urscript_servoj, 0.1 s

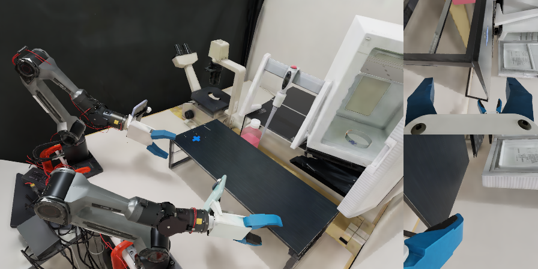R joints -39 34 -2 -21 -15 68, 240 -470 162, 82 -54 -20, 15 -13 98, 91. L joints -41 68 -13 9 -35 42, 245 -10 150, 64 -73 -24, 14 -20 97, 90. Camera -220 -589 793, 58 54 -61, 73 -67 12
servoj([-0.6833, 0.5872, -0.0320, -0.3668, -0.2604, 1.1890]) # right
rq_move(75) # right
servoj([-0.7082, 1.1808, -0.2278, 0.1612, -0.6058, 0.7395]) # left
rq_move(76) # left

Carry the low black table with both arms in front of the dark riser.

servoj([-0.6691, 0.5970, -0.0440, -0.3427, -0.2598, 1.1453]) # right
rq_move(76) # right
servoj([-0.7108, 1.1912, -0.2521, 0.1657, -0.6130, 0.7103]) # left
